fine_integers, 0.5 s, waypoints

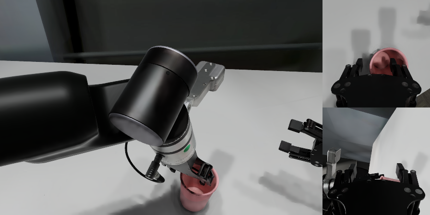R 447 -226 141, 54 84 -10, 14 -21 -97, 66. L 417 -47 78, 24 -27 -93, -52 -85 11, 51. Camera 174 29 483, 71 -6 -70, -4 -100 5
44720,-22568,14052,-16843,2874,-6056,6620,41732,-4738,7785,27993,-7613,4599,5123

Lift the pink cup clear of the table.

44707,-22558,14027,-16767,2884,-6127,6620,41724,-4771,7418,27967,-7544,4445,0
